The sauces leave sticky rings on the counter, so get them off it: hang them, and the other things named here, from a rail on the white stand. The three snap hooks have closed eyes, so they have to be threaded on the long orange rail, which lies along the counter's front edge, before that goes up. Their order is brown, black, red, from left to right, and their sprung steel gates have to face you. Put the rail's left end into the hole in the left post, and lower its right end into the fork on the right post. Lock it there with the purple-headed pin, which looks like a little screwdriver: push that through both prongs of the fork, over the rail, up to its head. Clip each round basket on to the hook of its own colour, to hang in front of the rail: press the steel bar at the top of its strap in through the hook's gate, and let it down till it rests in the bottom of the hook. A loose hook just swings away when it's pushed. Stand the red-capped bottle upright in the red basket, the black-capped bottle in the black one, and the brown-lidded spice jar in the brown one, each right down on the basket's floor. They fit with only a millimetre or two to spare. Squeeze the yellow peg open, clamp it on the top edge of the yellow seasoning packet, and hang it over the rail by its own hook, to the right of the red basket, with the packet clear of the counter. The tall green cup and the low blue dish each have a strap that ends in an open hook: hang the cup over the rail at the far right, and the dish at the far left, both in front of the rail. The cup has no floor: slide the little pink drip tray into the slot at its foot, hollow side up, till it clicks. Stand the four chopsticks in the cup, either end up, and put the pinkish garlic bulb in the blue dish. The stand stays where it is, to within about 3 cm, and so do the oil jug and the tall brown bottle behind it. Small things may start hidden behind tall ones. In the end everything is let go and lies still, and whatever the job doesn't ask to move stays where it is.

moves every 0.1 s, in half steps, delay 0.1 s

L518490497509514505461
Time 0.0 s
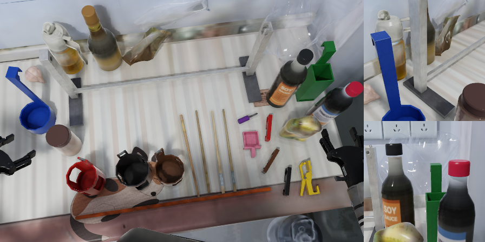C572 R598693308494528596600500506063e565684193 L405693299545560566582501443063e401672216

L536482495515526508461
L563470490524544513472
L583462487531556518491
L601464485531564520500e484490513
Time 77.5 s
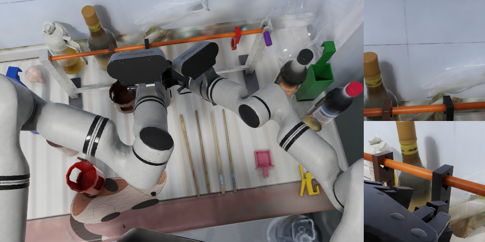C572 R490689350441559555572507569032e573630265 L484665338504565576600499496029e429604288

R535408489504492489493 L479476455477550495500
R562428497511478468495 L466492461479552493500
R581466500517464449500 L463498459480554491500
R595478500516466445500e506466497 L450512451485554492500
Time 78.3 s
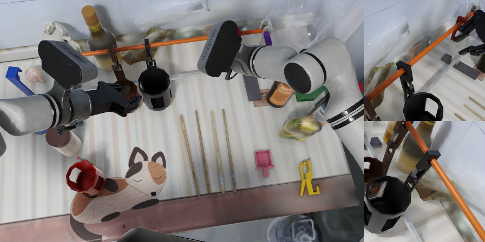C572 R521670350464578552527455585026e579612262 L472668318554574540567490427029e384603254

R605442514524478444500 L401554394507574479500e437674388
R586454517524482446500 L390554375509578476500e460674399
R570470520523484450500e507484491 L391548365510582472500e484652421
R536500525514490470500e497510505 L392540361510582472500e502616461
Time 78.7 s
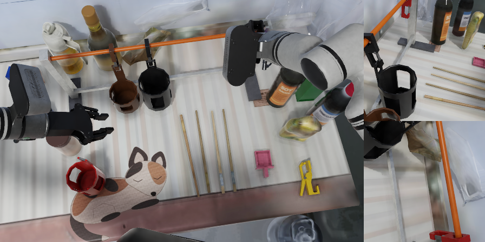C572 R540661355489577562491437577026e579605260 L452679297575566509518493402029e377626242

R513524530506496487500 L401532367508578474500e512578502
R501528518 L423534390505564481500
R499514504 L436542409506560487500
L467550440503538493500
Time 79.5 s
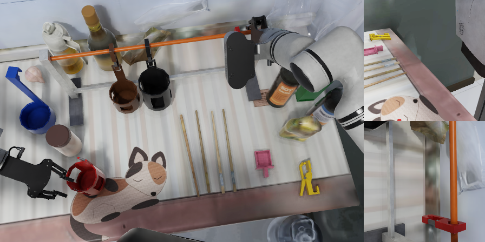C572 R541664358491577563488436576026e578607261 L436693273578556473468499405029e380642245

hold
hold
R496518517 L504514499
R493536531 L510530499
R489546534 L514540496
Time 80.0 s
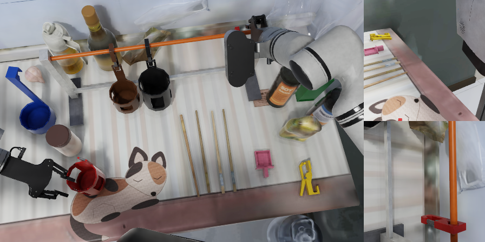C572 R541668361491577563488436576026e576609263 L437695273578556473468500405029e381644244

R484544531 L514542496498498500500
R462524514 L513540494
R437508497 L511536494
R407496488 L506520497500500500470
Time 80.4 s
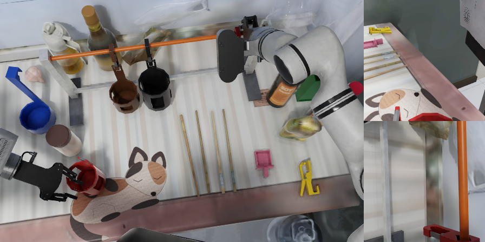C572 R533673364491577563490436576026e567613266 L440704272578556473468499405024e382648244

R396498483 L502506500500500500470
R388498481 L500500500500500500481
R390500482e421508510 L500500500500500500494e496488503
R411500485e430510506 L500500500500500500494e494488503
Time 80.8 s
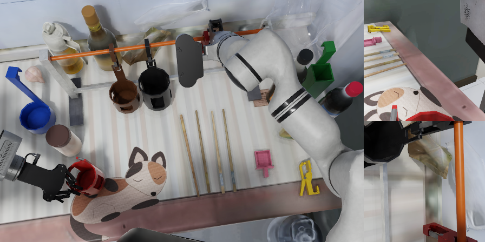C572 R515673361491577564489436576026e558612268 L440704272579556473468499405007e382648243

R427502487 L496500501500500502494
R466482477 L498474502
R489462465 L500450502
R506464473497524521500 L536442525498494500494
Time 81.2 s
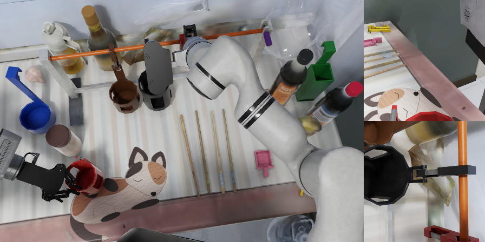C572 R505671356490577563488436576026e551612268 L440699272578557474468499405007e381646244

R506476483490546542500 L569450544494490501494
R502494490489554548500 L597472566498488498494
R501502494490560552500 L604496571498486500494
R499504496489560550500 L609504568496484501494e539546545
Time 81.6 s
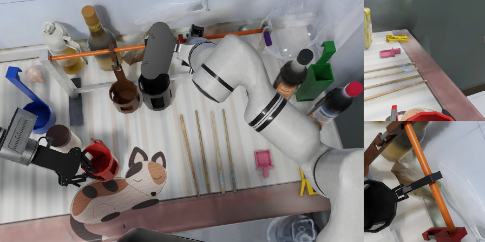C572 R505668354487577562540447575026e554611268 L457694284580556479478494403006e384646250

R502502498491562548500e499520504 L613500568496482501494e545548546
R499502494491562548500e497522505 L614492570496482499494
R499506490491562548500 L612488570496482499494
R496504486491562546500 L610488572494482499494
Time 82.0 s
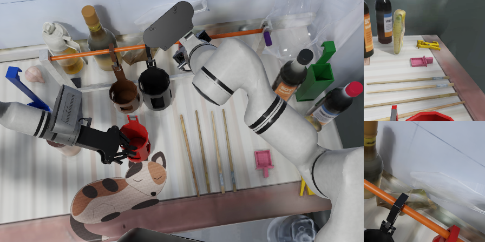C572 R505668353488577563585476546026e555614268 L479694298582556488493489401006e392653260

R491504483492558544500 L610486574493482497494
R489516494495540531500 L607488579492480499494e572516562
R489528510496524517500 L605488579492480499494e578514561
R493536521497512509500 L588488588494482499494
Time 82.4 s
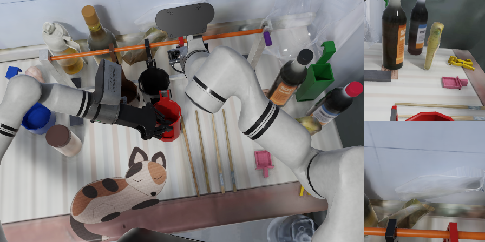C572 R504671352490577563599499516026e553616269 L500692314583556497508483402006e404654272

R489534524 L569490597494484499494
R494520515500500500475 L537494581496490501494
R496506503500500500475 L515494558
R496496499502498500486 L504496528
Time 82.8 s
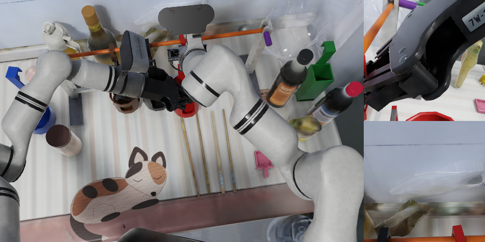C572 R502676355490577563599501515010e550619269 L508692331583556502516480403006e416652281

R498496500502500500492 L505494505
R502498502500500500492 L503496495
R502498502500500500492
R500496502
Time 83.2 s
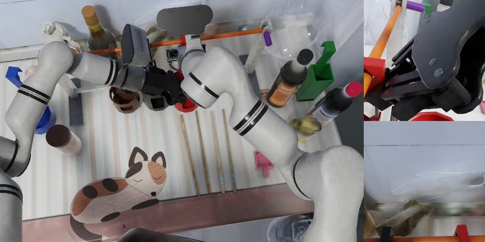C572 R503676355490577563599500516010e550619269 L509691331583556502515480403006e418650283

R500494502
R500494500
R500494500
R500496500
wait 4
L501496504
L499494506502504498494
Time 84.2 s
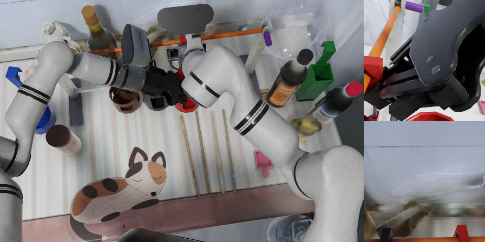C572 R503675355490577563599500516010e550619269 L509691331583556501515480403006e418650283

L497492509502506498494
L497494507500506498494
L501494504
L499498506
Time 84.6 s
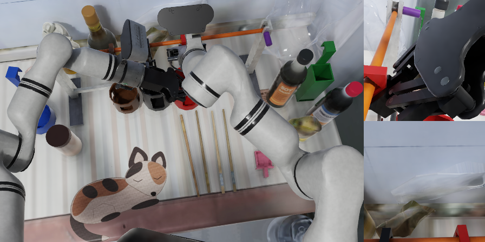C572 R503675355490577563599501516010e551619269 L509689333584554498510481402006e421648285

L497500509
L498502510
L498500510
L498500510
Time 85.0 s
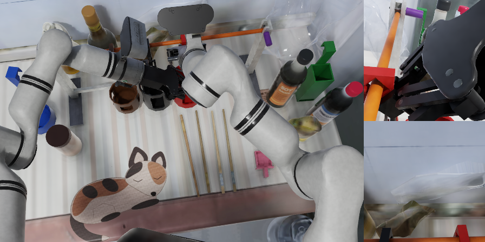C572 R503675355490577563599501516010e551619269 L509690334584554498510481402006e422647286

L498500510
L498502512
L498502512
L498504510
